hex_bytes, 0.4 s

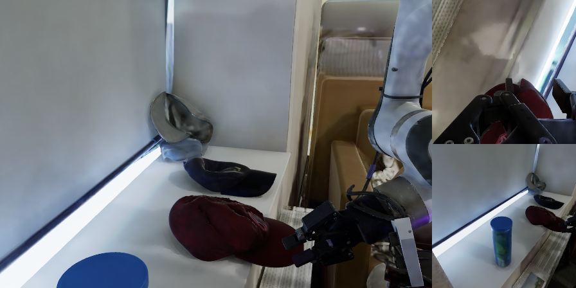R 137 368 542, -89 46 -3, -43 -85 -29, 48. Camera 420, 0 30 95, 100 0 0

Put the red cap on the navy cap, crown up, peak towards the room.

7FC8037FE80681080772F
